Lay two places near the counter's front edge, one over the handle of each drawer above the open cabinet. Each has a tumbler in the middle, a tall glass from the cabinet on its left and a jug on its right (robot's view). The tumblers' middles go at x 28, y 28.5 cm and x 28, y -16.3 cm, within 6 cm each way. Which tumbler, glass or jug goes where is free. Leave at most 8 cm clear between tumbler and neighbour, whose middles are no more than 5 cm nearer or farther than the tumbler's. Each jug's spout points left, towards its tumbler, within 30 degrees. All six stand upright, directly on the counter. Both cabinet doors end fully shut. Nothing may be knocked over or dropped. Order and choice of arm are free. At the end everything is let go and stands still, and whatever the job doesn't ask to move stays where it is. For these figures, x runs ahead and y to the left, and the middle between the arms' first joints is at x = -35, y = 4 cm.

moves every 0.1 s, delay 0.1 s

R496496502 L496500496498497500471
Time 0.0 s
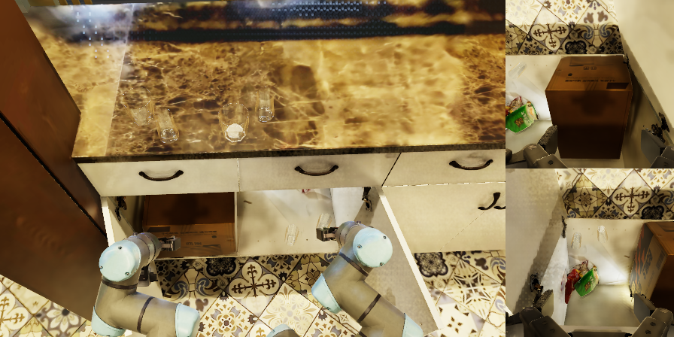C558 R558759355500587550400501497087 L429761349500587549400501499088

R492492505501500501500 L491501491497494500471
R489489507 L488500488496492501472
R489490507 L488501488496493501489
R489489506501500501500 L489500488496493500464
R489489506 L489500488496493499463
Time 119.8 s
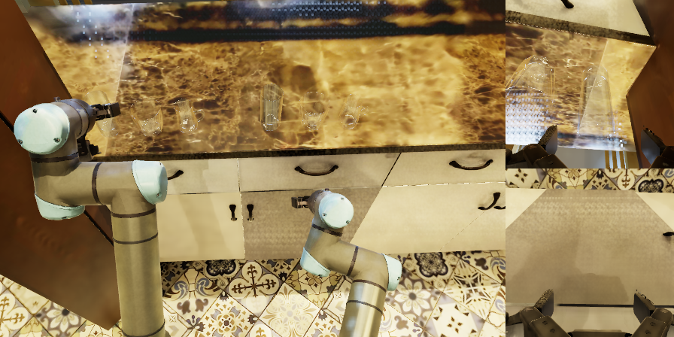C558 R543768385498584554400500496087 L402678397485569570402500479088

done
